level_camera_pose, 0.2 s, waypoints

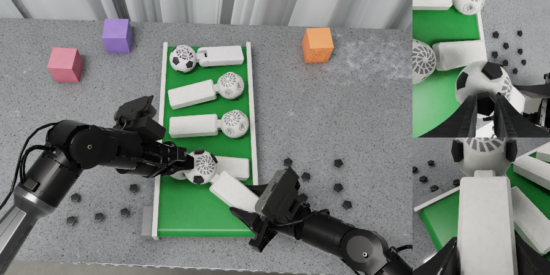R 63 720 206, -73 51 45, 55 6 83, 44. L -47 653 257, 67 72 18, 74 -66 -14, 18. Camera 850, -1 91 42, 100 1 0
R516680302427551545555506583044 L488663314567572518574434486018

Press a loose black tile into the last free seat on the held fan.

R516680302427551545555506583000 L489664314567573517574435486013
